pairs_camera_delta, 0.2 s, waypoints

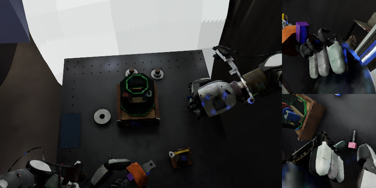R 182 9 771, -4 37 93, 86 -45 22, 26, tips 40 96 66, 43 45 71, 23 74 2, 36 73 -13, 47 71 -29. L -17 201 581, 80 -41 44, 58 72 -39, 55, tips 33 -112 79, 31 -30 82, 25 -73 17, 41 -70 5, 56 -67 -8. Camera 690, 0 -50 -86

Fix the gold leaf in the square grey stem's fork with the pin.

R: position x=+0 y=+2 z=+3 rotation rx=-0.1 ry=-0.2 rz=-0.5 grip=+7 thumb thumb_x=+0 thumb_y=+0 thumb_z=+0 index index_x=+0 index_y=+0 index_z=+0 | L: grip=-43 thumb thumb_x=+0 thumb_y=-1 thumb_z=+0
